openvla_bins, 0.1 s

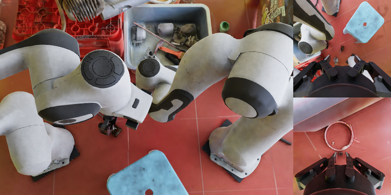R 0 -4 1206, -3 28 96, 93 36 -8, 29. L -80 41 780, -2 27 96, -39 88 -26, 85. Camera 1185, 2 -28 -96

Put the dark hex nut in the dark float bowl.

128 128 130 128 128 128 88 128 128 128 128 128 128 255
